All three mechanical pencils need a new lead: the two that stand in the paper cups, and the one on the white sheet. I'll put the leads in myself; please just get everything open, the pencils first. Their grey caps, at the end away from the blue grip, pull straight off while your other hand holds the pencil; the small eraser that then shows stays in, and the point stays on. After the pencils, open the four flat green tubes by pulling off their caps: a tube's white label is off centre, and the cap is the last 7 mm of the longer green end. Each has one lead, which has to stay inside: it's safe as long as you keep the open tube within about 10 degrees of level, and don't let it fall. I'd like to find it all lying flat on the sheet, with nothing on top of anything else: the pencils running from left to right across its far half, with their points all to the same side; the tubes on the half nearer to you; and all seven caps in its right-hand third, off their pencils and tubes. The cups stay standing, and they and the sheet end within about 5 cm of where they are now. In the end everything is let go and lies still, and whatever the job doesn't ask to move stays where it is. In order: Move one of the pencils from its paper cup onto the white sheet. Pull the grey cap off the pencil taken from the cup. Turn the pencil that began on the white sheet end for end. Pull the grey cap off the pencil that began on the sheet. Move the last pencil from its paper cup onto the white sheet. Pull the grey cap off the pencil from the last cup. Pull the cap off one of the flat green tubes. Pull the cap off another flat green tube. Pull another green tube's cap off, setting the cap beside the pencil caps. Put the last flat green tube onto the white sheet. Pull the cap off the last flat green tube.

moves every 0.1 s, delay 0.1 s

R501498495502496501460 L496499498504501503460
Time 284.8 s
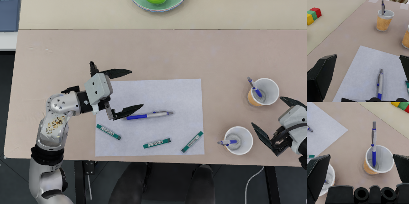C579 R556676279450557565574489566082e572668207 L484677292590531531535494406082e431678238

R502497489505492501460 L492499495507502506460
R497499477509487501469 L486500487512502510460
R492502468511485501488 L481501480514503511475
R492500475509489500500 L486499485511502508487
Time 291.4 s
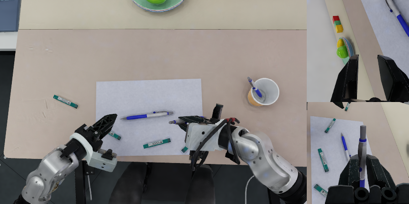C579 R505675274424557531514468594009e571658229 L470685275560548564465588467024e421676209

R479530518494496485492 L500497499513503509500
R480524518496496486492 L500497499512502509500
R479523517496498485492 L501497499511502508500
R476521516495498485492 L501497500510502507500
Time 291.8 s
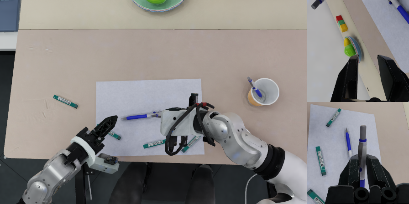C579 R496684279431570521503473596009e562660243 L470684274557545569455587480024e421676208

R476517514496498486492 L501498500509502505500
R481515513495501488492 L501499503505501503500
R483510510496503490492 L502500505
R482506509496504493492 L503501506e505509506
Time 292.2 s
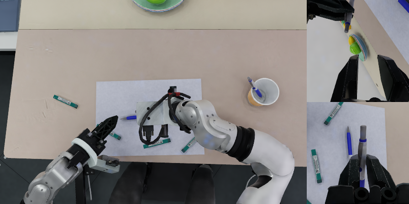C579 R487690281441580513496481598009e551660252 L471684275556542571450586489024e421677208

R486503508497504494492 L501504505e505509504
R489501508498503495492 L502503503
R491498508500502496492 L501503502
R492497507499502497492 L502501501
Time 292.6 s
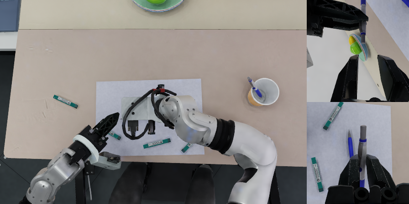C579 R482692282447584510498487599009e544659256 L471685277556543571450586488024e422678209

R492496506499503498492
R491496505498504498492
R491496505497504498492
R492495505498503498492
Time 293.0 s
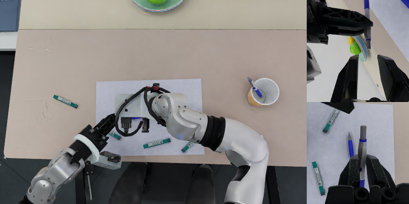C579 R480693283450586508501491600009e540659257 L471685277556543571450586488024e422679210

R496495505
R497494504
R498494504
R497493503
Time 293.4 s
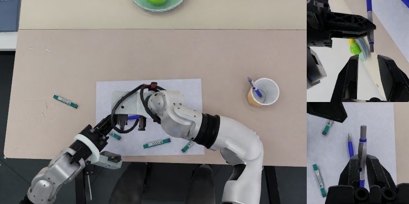C579 R479694283451587507502493600009e538658258 L471685277556543571450586487024e423679210

R497493503
R497493503
R497494502
R498496502
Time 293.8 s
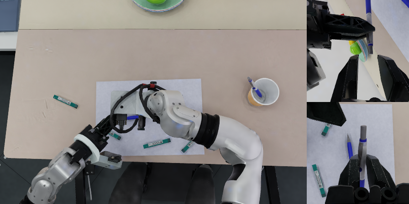C579 R479693284451587508502492600009e537658258 L471685277556543571450586488024e423679210

R499497501
R500498501
hold
hold
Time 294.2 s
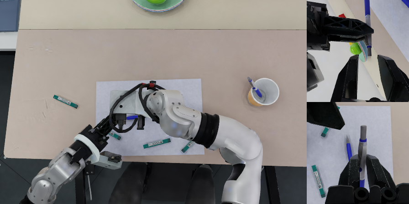C579 R478692284451587508502492600009e537657258 L471685277556543571450586488024e423679210

hold
L501504506500499499500
L503508512500498498500
L503510515499497498500
L503511513498497498500
L502508509
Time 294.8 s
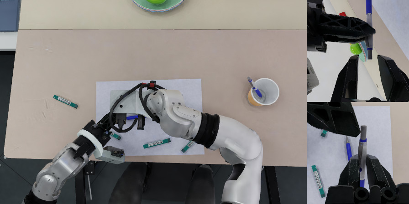C579 R479692284451587508502492600009e537657258 L473687281556541572453587487024e424681213

L500507507
L500504504
L499502502
hold
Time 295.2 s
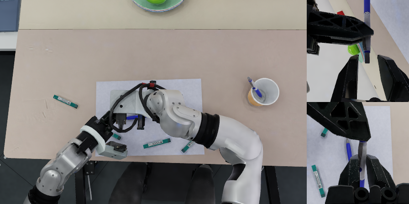C579 R479692284451587508502492600009e537657258 L473688282555542572453587485024e425682214

hold
hold
L499500500501500501482
L499500500501500501482
L499500500500500501491
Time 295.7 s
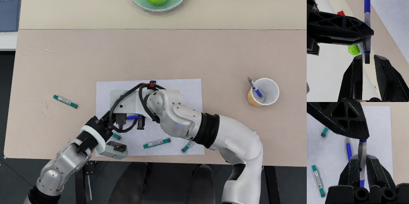C579 R479692284451587508502492600009e537657258 L474688283556541572454587486005e425682214

hold
hold
hold
hold
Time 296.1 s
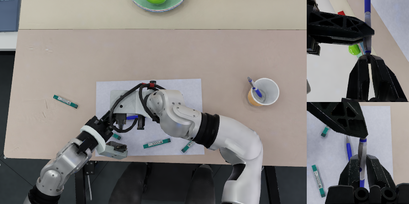C579 R479692284451587508502492600009e537657258 L473688282555541572453587486005e425682214

hold
R500500500500500500520
R500500500500500500520
R500500500500501500516
L502498500
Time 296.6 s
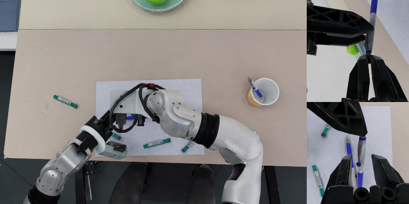C579 R479692284451587508502492600026e537657258 L473689282554543572452586485005e425682214

L502499500
hold
hold
R502503500500500501500
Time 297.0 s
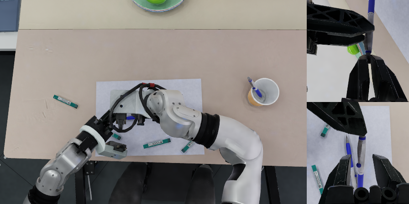C579 R479692284451587509503492600028e538658258 L473688283555542572452587485005e425682214

R505505500500499503500
R516513501501499507500
R524517502502499511500
R520514502502499510500
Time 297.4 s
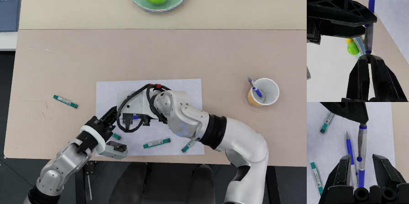C579 R485697284446584508505493600028e543661255 L473689282555542572453587485005e425682214

R513509501503497509500
R511508501503497508500
R515510501502499507500
R511507501502498507500
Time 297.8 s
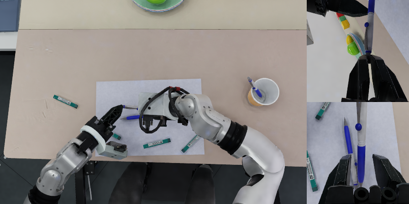C579 R489700284439578509504491600028e551665250 L473689282555542572453587485005e425682214

R509506501502499506500
R508505502502499504500
R506504501
R506503501501499502500
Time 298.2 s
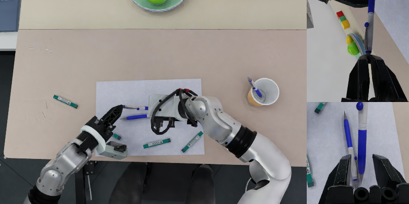C579 R492702284434574510504490599028e554668247 L473688282555542572453587485005e425682214

R507505500500500502500
R508506500500500503500
R508506500
R506504500500500502493
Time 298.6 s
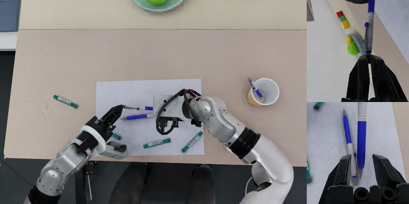C579 R494703284431572510504489599028e556669245 L473688282555542572453587485005e425682214

R503502500500500501493
R502501500500500500495
R502502499
R502502499
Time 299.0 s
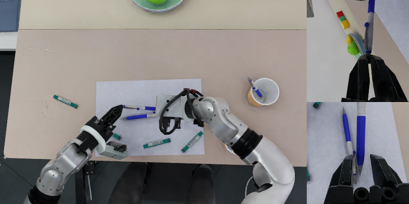C579 R495704285431571511504489599021e556669245 L473688282555542572453587485005e425682214

R502502499
R501501499499500500479
R500501499500500500479
R500501500500500500490
R500500500500500500492
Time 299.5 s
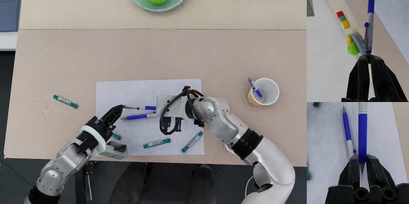C579 R495704285431571511504489599009e557669244 L473688282555542572453587485005e425682214

R500500500500500500492
R500500500500500500492
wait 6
R502497499500500500509
R505493498
R504493498 L497499500
R502496499 L496498500
L492496500
